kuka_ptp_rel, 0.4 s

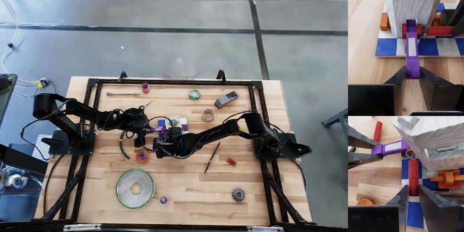R joints 10 127 89 -29 30 92, 2 40 43, 44 40 -81, 11 -91 -39, 12. L joints 14 89 24 21 4 5, 64 122 35, 9 -70 -70, -99 -12 -1, 16. Camera -314 6 1024, 42 0 -91, 1 -100 1

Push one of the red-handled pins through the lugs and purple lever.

R: PTP_REL {A1 -0.86, A2 -0.23, A3 -0.47, A4 0.71, A5 -0.32, A6 -0.92}
R: GRIP(0.0)
L: GRIP(0.0)
